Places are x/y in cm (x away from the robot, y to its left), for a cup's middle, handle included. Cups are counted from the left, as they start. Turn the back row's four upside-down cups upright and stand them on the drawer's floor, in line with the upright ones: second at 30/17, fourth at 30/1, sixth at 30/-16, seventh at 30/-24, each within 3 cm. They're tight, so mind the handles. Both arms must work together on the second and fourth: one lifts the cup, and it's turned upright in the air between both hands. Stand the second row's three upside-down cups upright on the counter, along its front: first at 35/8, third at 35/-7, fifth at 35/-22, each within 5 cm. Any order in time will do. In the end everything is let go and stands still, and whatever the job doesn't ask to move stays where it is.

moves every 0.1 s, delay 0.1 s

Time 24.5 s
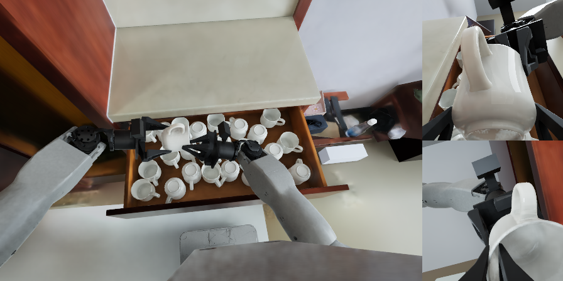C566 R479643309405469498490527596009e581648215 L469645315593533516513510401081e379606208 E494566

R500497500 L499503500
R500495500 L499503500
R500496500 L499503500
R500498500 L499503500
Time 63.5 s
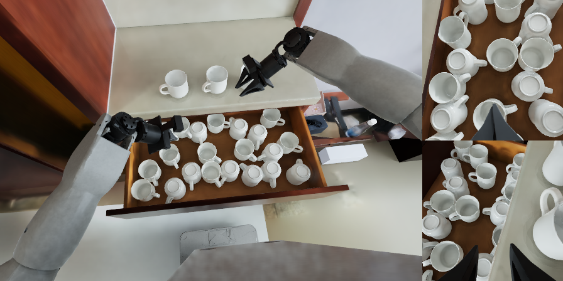C566 R523645360431568474460493591030e627595289 L470662323551583522524511404000e404630210 E494566

R480513471495498515500 L503493499494495487500
R474518461493497519500 L501486500491492481500
R478514469495497515500e492527482 L505493498494496488500
R472514461493497521500e487534477 L503485500492493481500
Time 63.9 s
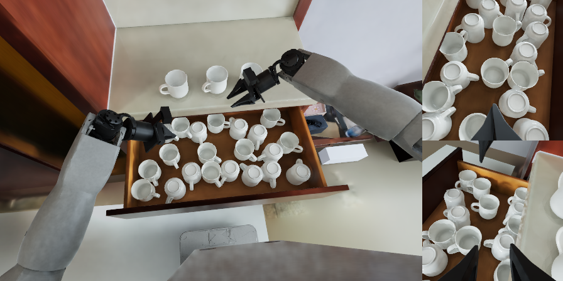C566 R515647350418548469459488591030e627602283 L470656323566572520533495406000e409633208 E494566

R478512469494497516500 L504492499494495487500
R473515460492496521500 L500486501492492480500
R481514471494497515500 L504493499494495487500
R474512465493497520500 L502486500491493480500
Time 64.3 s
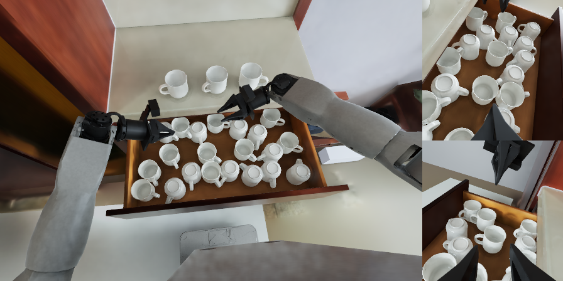C566 R506649337409520463460483590030e622614275 L471650323581555520538477411000e416637206 E494566

R470514457493494525500 L503482500488491475500
R468512458492493528500 L498478502488489472500
R469518456492491524500 L503485500489490475500
R476512469494493518500e460528484 L505490498492494481500
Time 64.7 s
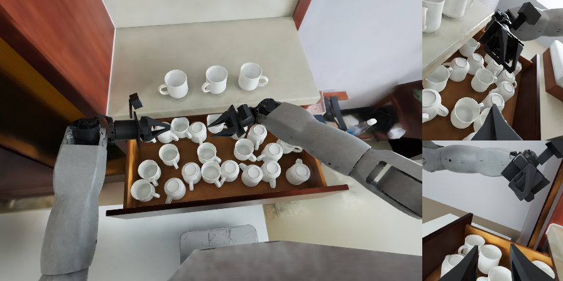C566 R497653323412487455459476588030e612625269 L469642324592531525538452421000e426641204 E494566

R482507480496495513500e467520488 L502493500495496487500e513504494
R489501492497498507500 L501497500498498494500e501501497
R495501497 L498499500
L498501500
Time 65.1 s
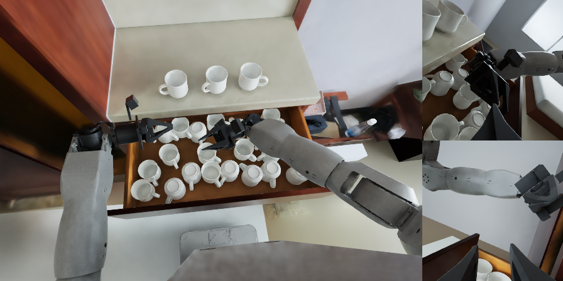C566 R491655315418472450457474586030e601632264 L471639324595516528532441426000e433644202 E494566

hold
hold
hold
hold
hold
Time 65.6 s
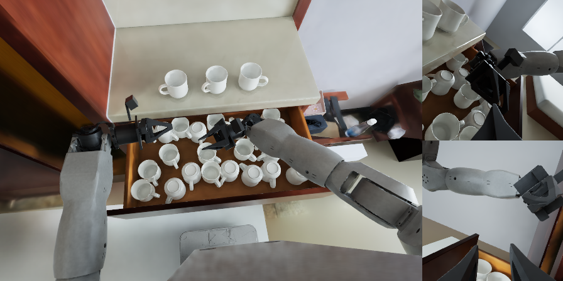C566 R491655315418471451457474586030e602631264 L471640324595517528532441426000e432643202 E494566

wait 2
R506495500498504496500 L500503501502503505514
R513491501497508492500 L501506502505506510506
R527485498495513486500 L500510503508510516506
R532485498493516484500 L498512505511512520500
R528489495494513486500e553485473 L497508504507508514500
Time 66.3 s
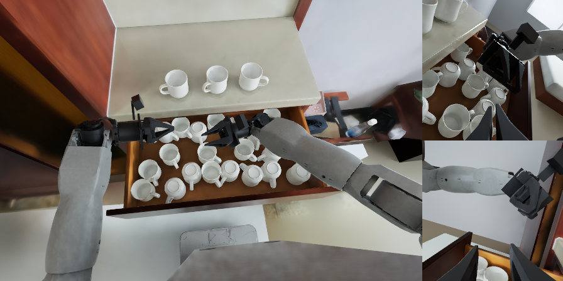C566 R495650318410478464467484593030e613628261 L472644324593530521534452419004e426641204 E494566

R528488493494513486500e551482473 L496508505508509515505
R519492494496509491500 L498505503505507510505
R520492493496508490500 L501510503508511516500e472485517
R513494497497507492500 L496504504506506511500e478488512
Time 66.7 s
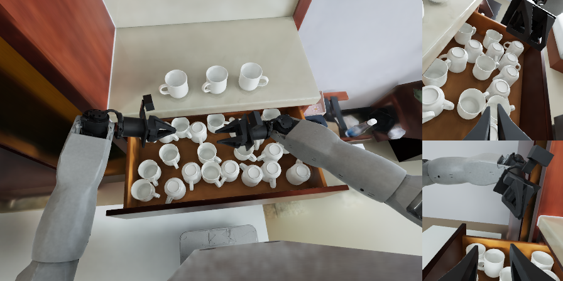C566 R504645318402491481482495598030e631622253 L472648324588546513531466411007e416637210 E494566

R513492493498505494500 L494509505509510518505
R513495498498506493500 L493512508512513522505
R508498497498504495500 L498516509514518527508
R504499495 L493511512515516527505
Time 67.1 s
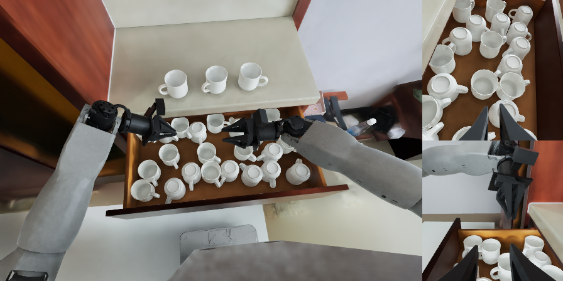C566 R508642317400499490490501600030e638617250 L471655325574566507523485404012e406631216 E494566

R501503499 L490510515515516527507
R499502498 L492511514514516526505
R499501498 L493512514514517526505
R499501498 L492511515514517526500
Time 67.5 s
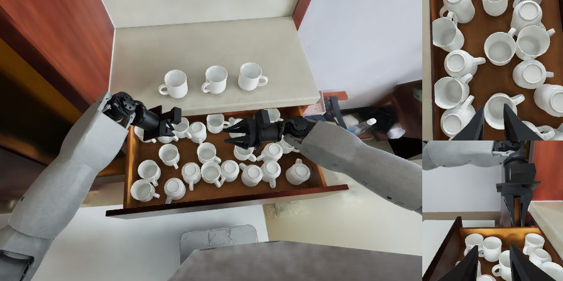C566 R509642317400500490490501600030e640616249 L467662329546589508501509400020e399624226 E494566

R499501498 L492512516514517527500
L492513518514516527500
L493517519514516526500
L496520521513516525500
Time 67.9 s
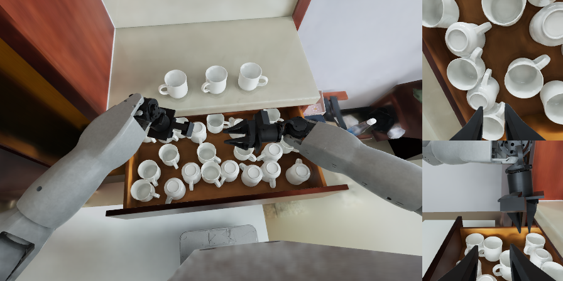C566 R509642316400500490490501600030e640616249 L465669333516597517475521405021e397620233 E494566

L497531521511514522500
L497540522510512519500
L500539517505507510500
L500536509501503504500
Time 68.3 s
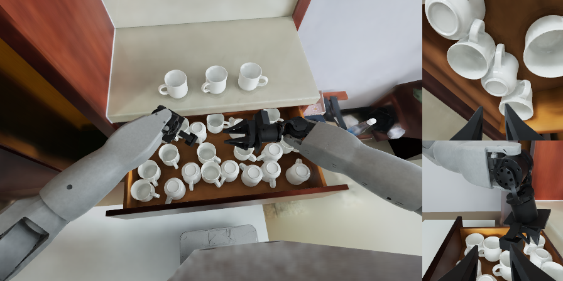C566 R509642316400500490490501600030e640616249 L462683341488593534448523418021e400620239 E494566

L500525506
L500519503
L501515500
L501514500
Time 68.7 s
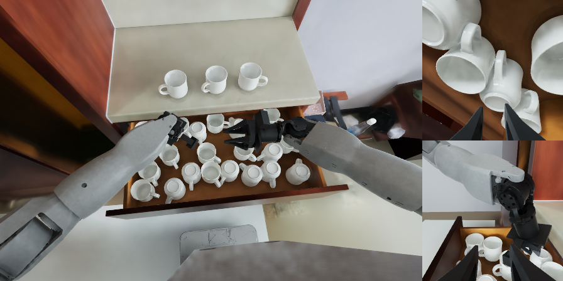C566 R509642316400500490490501600030e640616249 L461691344487593535447523419021e403622240 E494566

L503508500
L504503500
L503501500
L502501499
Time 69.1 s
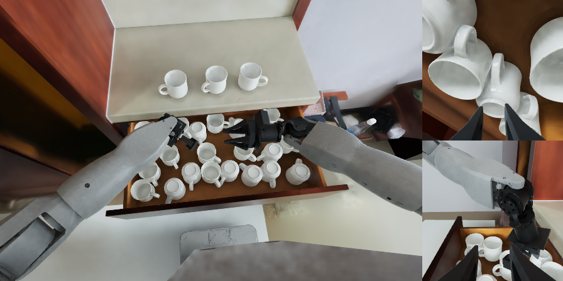C566 R509642316400500490490501600030e640616249 L461694344487593535447523418021e404623240 E494566

L502501500
hold
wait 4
L499508499498499500500
L499515499498497500500
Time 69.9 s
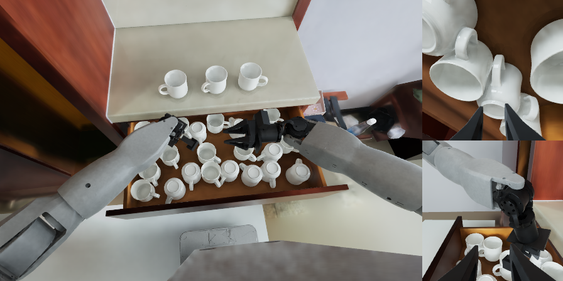C566 R509642316400500490490501600030e640616249 L461695344487593534447523418021e405623240 E494566

L500521500
L501523500499499500500
L500522499
L499519501
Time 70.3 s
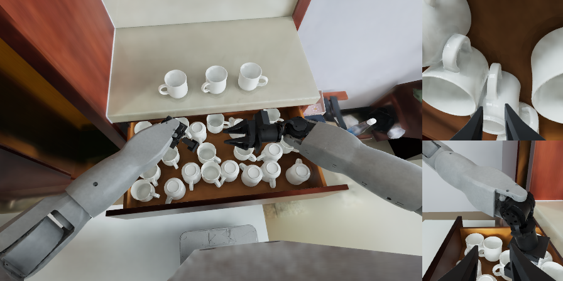C566 R509642316400500490490501600030e640616249 L461702344486593533448521417021e407625240 E494566

L499515502
L499512502
L500507500
L500503500
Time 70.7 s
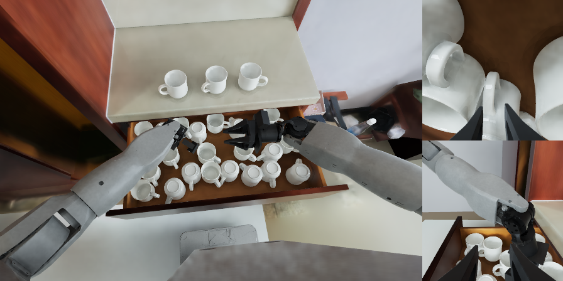C566 R509642316400500490490501600030e640616249 L460707345486594532448521417021e410626241 E494566

hold
hold
L500504502
L500506504
L500508505501500499500
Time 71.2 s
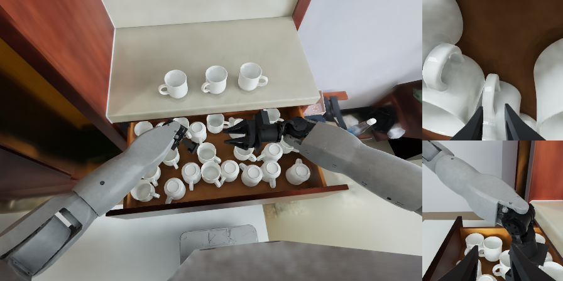C566 R509642316400500490490501600030e640616249 L460708345486594532448521417021e410626241 E494566

L501508505
L500507505
L499506506501501500500
L498506504499499502500
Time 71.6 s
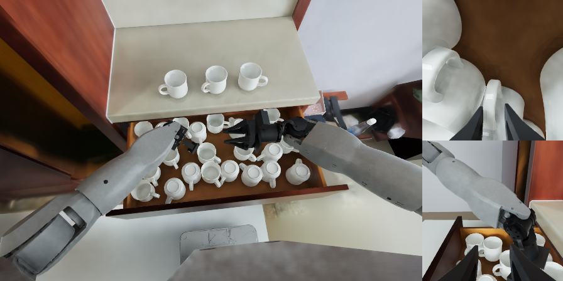C566 R509642316400500490490501600030e640616249 L460711347487593533448522417021e412627242 E494566

L496506501496497504500
L497505500495496504500
L498505501495496504500
L497504500496497503500
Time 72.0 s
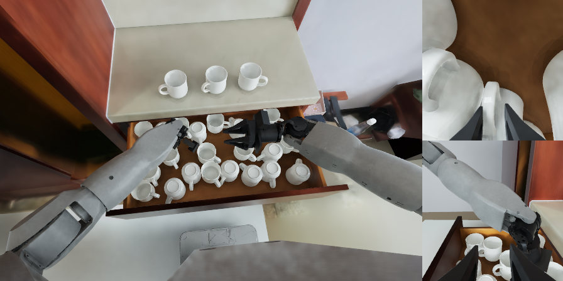C566 R509642316400500490490501600030e640616249 L459713347482594528450516415021e415628244 E494566

L498503500498498502500
hold
hold
hold
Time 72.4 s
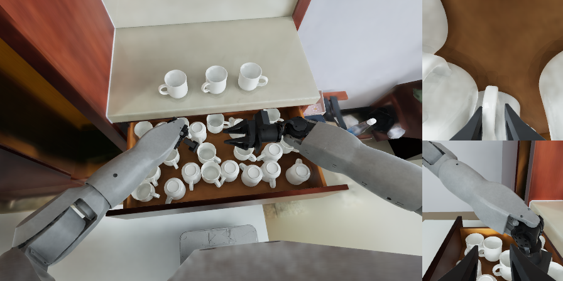C566 R509642316400500490490501600030e640616249 L459715347479594525451512414021e416628246 E494566

hold
L499499500496502503488
L499498500493505505488
L501498502495505503483
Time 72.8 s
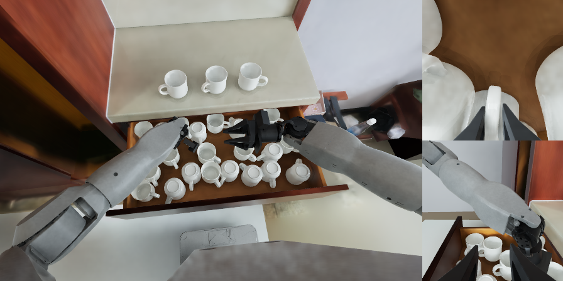C566 R509642316400500490490501600030e640616249 L458715346477595522449507414013e417628247 E494566

L502497504499502501490
L500499502500500500491
L500499502501500500491
hold
L499494499502499500491
L497489495503498501491
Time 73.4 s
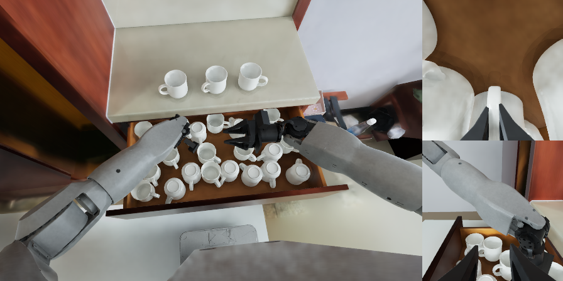C566 R509642316400500490490501600030e640616249 L458715346475595520447504415010e417627249 E494566

L500486494504498501491
L498486493505498502491
L498486494506499502491
L500485494506500502491
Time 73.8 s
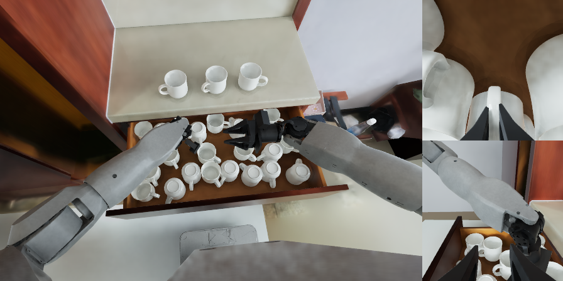C566 R509642316400500490490501600030e640616249 L459709344473593524449508414010e414627246 E494566

L501486494506500501491
L501486494507500501491
L500486494508501502491
L500486494508501502491
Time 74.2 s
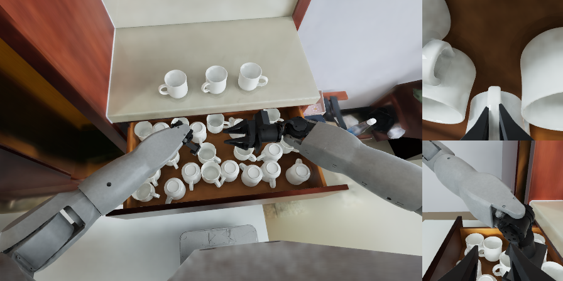C566 R509642316400500490490501600030e640616249 L460704342471590532449514415010e411626242 E494566

L500486494508501501491
L501485494508501501491
L500484491509501502491
L500482487510501502491
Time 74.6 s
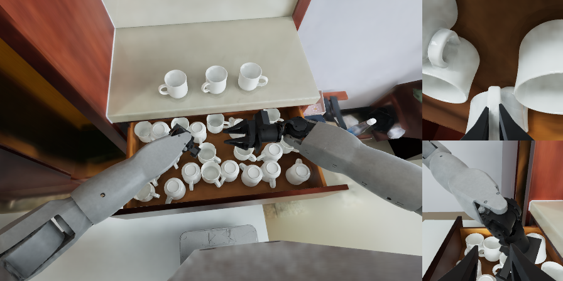C566 R509642316400500490490501600030e640616249 L460699340470586540448521417010e407625239 E494566

L500482485509501501491
L499484483508501501491
L500481477507500498491
L501476472507500495491
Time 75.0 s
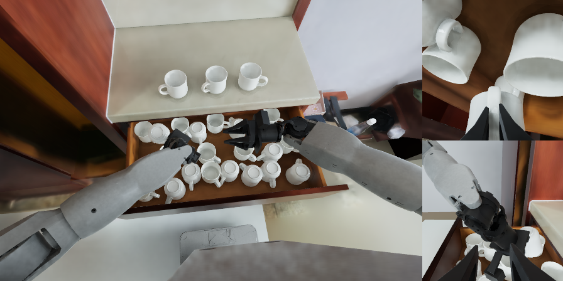C566 R509642316400500490490501600030e640616249 L461692334469580551447530421010e401623232 E494566

L504473475500495483491
L505473480493489474491
L506471489489487470491
L508471494490488470491
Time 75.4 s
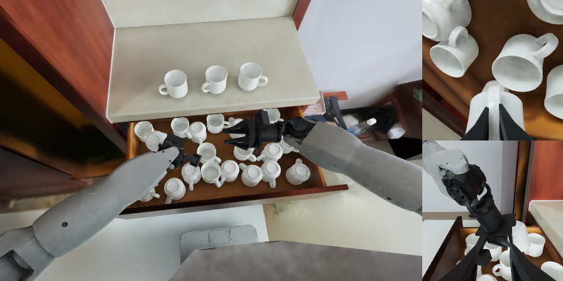C566 R509642316400500490490501600030e640616249 L463682325486588545466538414010e395621224 E494566

L510476492488489469491e501505480
L511479491487488470491e505509479
L511482491486488470491
L513482492485488469491
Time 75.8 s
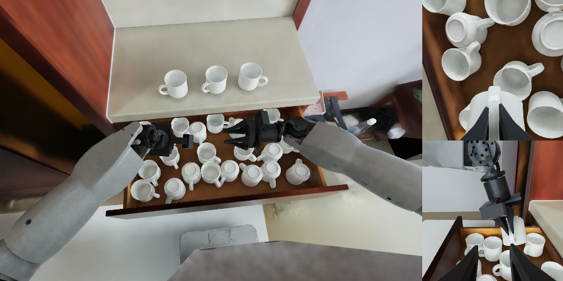C566 R509642316400500490490501600030e640616249 L465670324519594530498531405010e394621217 E494566

L509479495486488469491
L507479496486487469491
L508479496486487469491
L509480496485487469491
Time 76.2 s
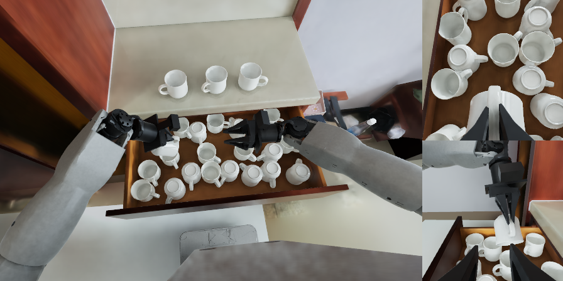C566 R509642316400500490490501600030e640616249 L467661323549585521522511403010e398625213 E494566

R493505500501496504500 L509480496485488468491
R485509500503491508500 L507479497486487468491
R476514502505488512500 L506478498486487468491
R477509502505490511500 L507488497491493480491
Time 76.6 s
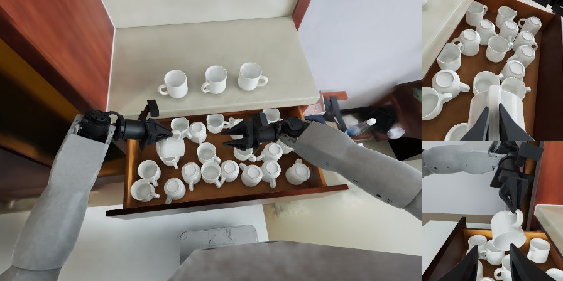C566 R507645316402495482482496598030e635619251 L469651323580556519538475411010e409633207 E494566

R477509503504490511500 L507488497491493480491
R483508502504491509500 L504490498494495486491
R479515505505489511500 L499485501493493483491
R474518502506484515500 L504487499491493480491
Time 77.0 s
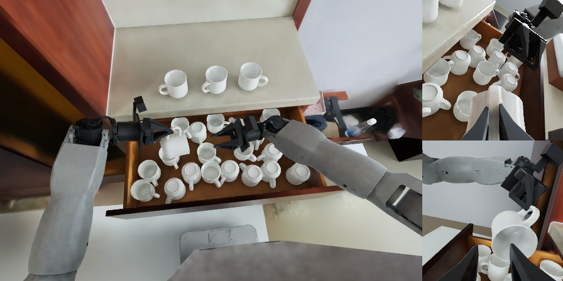C566 R501650315407483467469487594030e620627257 L469646323590538522539457419010e419638203 E494566

R472515502506486514500e437519521 L503485499492493481491e519508490
R475512503505489512500e444514517 L506491497495496487491e512505491
R483506502503494507500e466508510 L504496496498499493491
R491499504 L499496499500499497491
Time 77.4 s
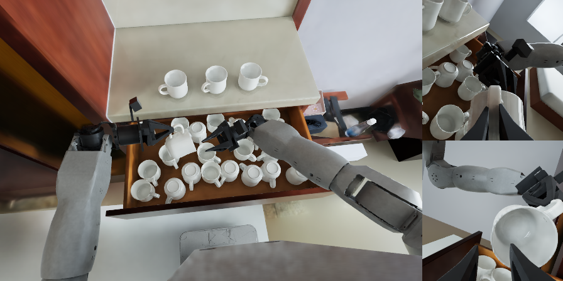C566 R494656314417473451456476587030e603632262 L471643323594523526535443426010e425641201 E494566

R500498503 L500496500
R503500504 L502496499
R502500503 L502496498
R501500502 L502496498
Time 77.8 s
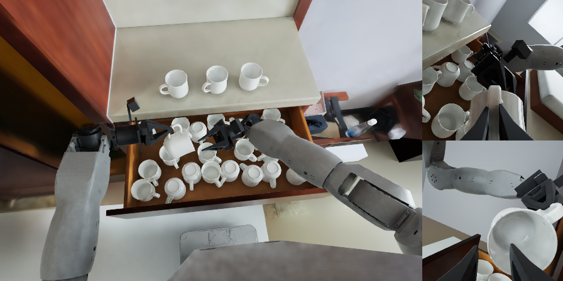C566 R491655315419471449456474586030e599633264 L470643323593522528536442427010e425641200 E494566

L501496499
L501498499
hold
hold
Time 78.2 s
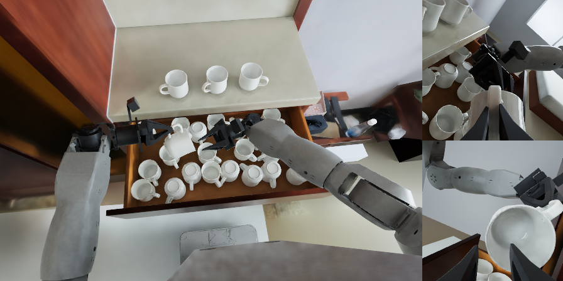C566 R491655315419472449456474586030e600633264 L470642323594521527535442427010e425641200 E494566

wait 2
R496501494500501498500
R491501487500502497500
R487499482
R483499480500500498500
R483499483 Le490496500
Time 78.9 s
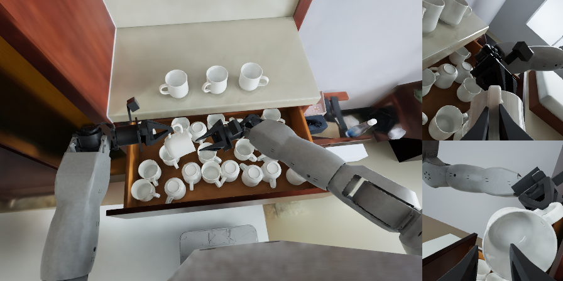C566 R488654313416474452458475587030e602633262 L470642323594521527534442426010e425641200 E494566

R485495487 Le488495500
R490497492500499501500e491507493 L499502499
R492498494e491507493 L496501501
R494500493499499501469
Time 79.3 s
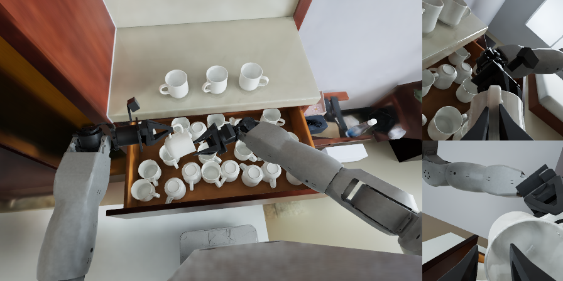C566 R484653310416475452458474587030e601634261 L471642323594521527534442426010e423640200 E494566

R496503493499499500469
R498502496499499500482
R498501496500499500491
R498500496501499500491
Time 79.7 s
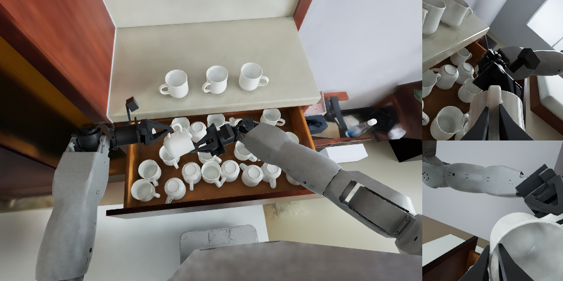C566 R483653310416474453458476588009e600634260 L470642323594521528535442426010e422640200 E494566

R498500496501499501491
R499500498502499498491 L500500500501500497491
R501499500503499496491 L499501500502500496491
R501499500505499490491 L497501499504500491491e500500496
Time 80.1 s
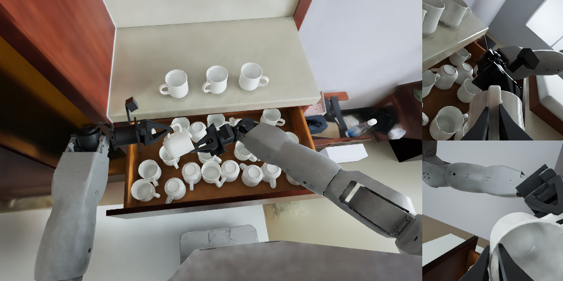C566 R483653309416475453458476588009e600634260 L470642323594520527534442426009e422640200 E494566

R501499499507499486492 L496502498506500487491e504502495
R500498497509499483492 L494504496508500483491
R501499497509499482492 L494505495508499481491
R502500497508499484492 L496505497507499483491
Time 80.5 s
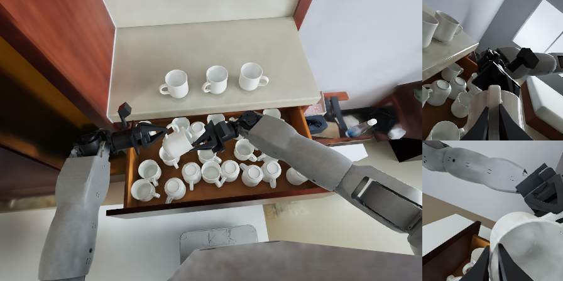C566 R482652310413496452454476586009e606631263 L467642322596500528523445420009e424640199 E494566

R501500498507499487492 L497503499505499486491
R500500499504499493492e503498502 L499500501503500493521
R500500499502499497492e499501499 L500499502501500498521
R499501498 L501500503500499500518
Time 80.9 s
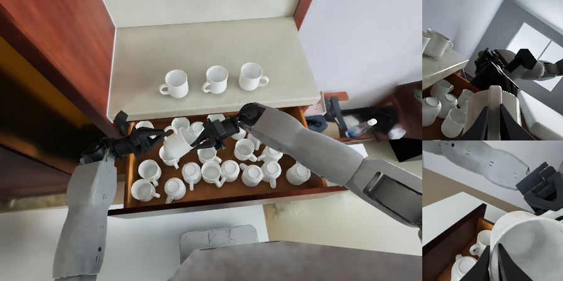C566 R483653309414514451449477583008e610628265 L466642320595482527514447416019e430642199 E494566

R498497499 L499504502
R498496501 L499505501
R498495503 L499505501
R498495503 L500504501
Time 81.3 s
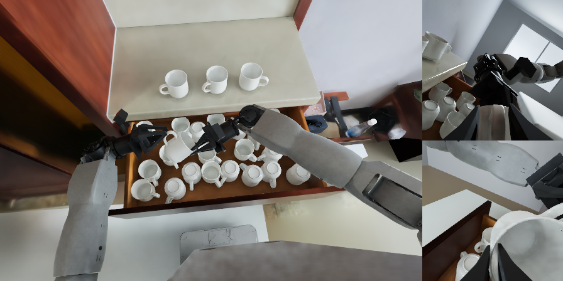C566 R483654307415515449447478582007e610628264 L467641321594481527513447416029e430642199 E494566

R504493505 L492507496
R509491508 L484511492500500502500
R509496511504505496493 L471518487e478492489
R507504514507510490493 L463522484500498502500e473489486
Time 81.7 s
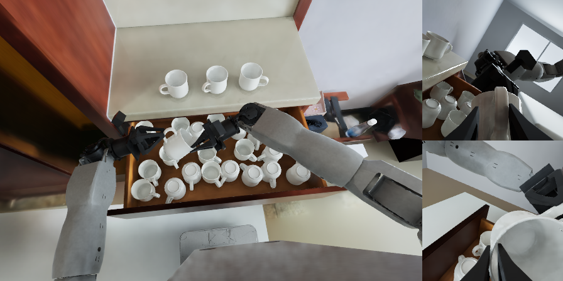C566 R483651308415513450448478582007e610628265 L465642320594481527514447416029e430642198 E494566

R491515511511515483493 L450519482504491507500
R476523507514517479493 L444516480508485512500
R464526504516519478493 L449507482511480515500
R460525499515518479493 L460500485512478516500
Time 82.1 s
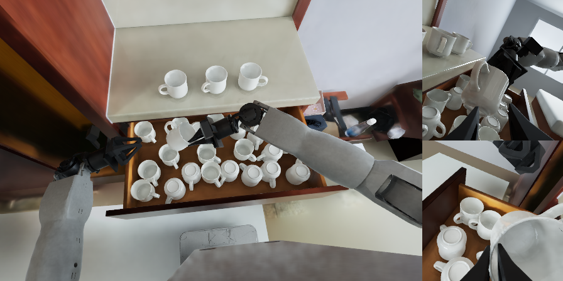C566 R479659316413543477463474589007e613626265 L443649314591489541533457416029e422638188 E494566

R458526503515519479493 L467492488514478517500
R459528506515519479493 L471490490514478516500
R458527510517519478493 L477490491512481514500
R457527510516519478493 L480490492510483511500
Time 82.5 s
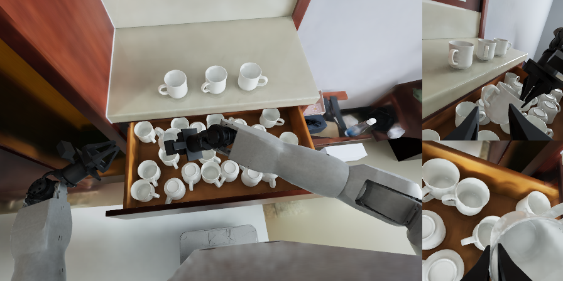C566 R465672317430571511479465591007e602631265 L428645311574499567566485426029e425636174 E494566

R460525511515517481493e434515501 L486493494507488508500
R462524514514516482493e432513497 L491495496505492506500
R471521513510512486493e445509495 L496498498502496503500
R478519509507508489493e456506495
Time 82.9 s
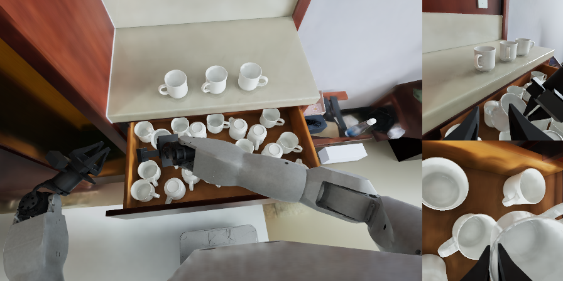C566 R453682321455581536488454588007e581635266 L422643309563500578578498437029e431636168 E494566

R488509505504504495493
R496503502
R504503503
R505503504
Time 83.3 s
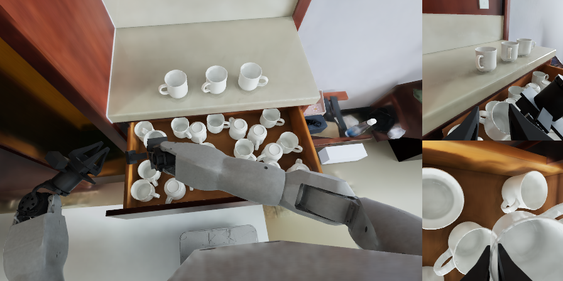C566 R447685322461583541489452587007e571636265 L422642309563500578578499437029e431636167 E494566

R504502504
R504501504
R503502503
R502502502
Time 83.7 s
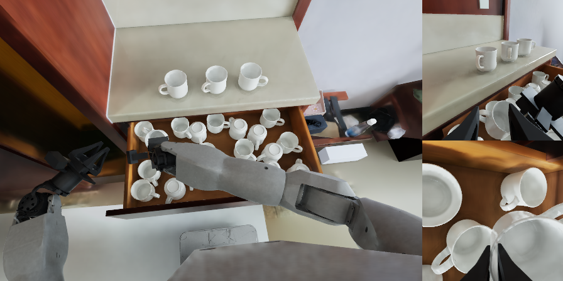C566 R448685322462582542489451586007e571636265 L422642309563500578578499437029e431636167 E494566

hold
hold
hold
hold
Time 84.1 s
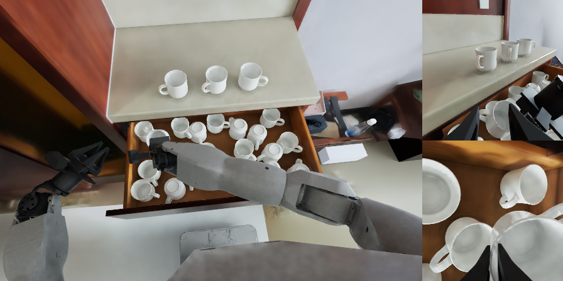C566 R449685323463582543489451586007e571636265 L422642309563500578578499437029e431636167 E494566

hold
R498506508
R496512517499501501493
R494516520497502501493
R494517518496502501493
R492516511495502501493e479505490
